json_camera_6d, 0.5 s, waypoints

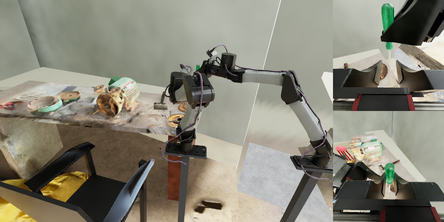R 181 -231 1131, -76 -32 56, 64 -38 67, 22. L 160 -155 1144, 67 -44 60, 74 36 -57, 45. Camera 655, 0 -87 -49
{"right": {"position": [0.181, -0.231, 1.131], "rotation": [0.003, -0.869, -0.494, 0.644, -0.376, 0.666], "gripper": 0.022}, "left": {"position": [0.160, -0.155, 1.144], "rotation": [-0.037, -0.826, -0.562, 0.739, 0.356, -0.572], "gripper": 0.045}}

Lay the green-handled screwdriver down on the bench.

{"right": {"position": [0.181, -0.231, 1.131], "rotation": [0.003, -0.869, -0.494, 0.644, -0.376, 0.666], "gripper": 0.000}, "left": {"position": [0.161, -0.142, 1.147], "rotation": [-0.074, -0.866, -0.494, 0.743, 0.282, -0.606], "gripper": 0.045}}
